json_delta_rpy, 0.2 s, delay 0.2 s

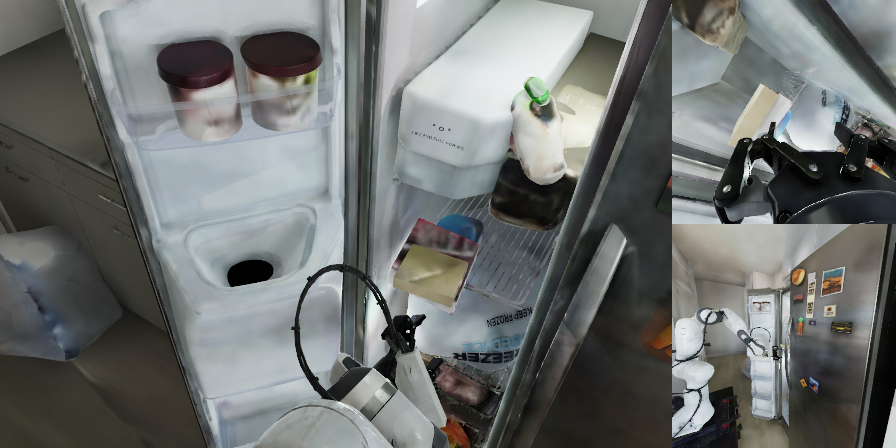R 664 85 41, 98 -11 -18, -21 -57 -80, 88. Camera 41 -87 905, 63 38 -68, 51 -86 0

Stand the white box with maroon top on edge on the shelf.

{"arm": {"position": {"x": 4.0, "y": 4.0, "z": 7.7}, "rotation": {"roll": 6.9, "pitch": -2.5, "yaw": -0.2}}}
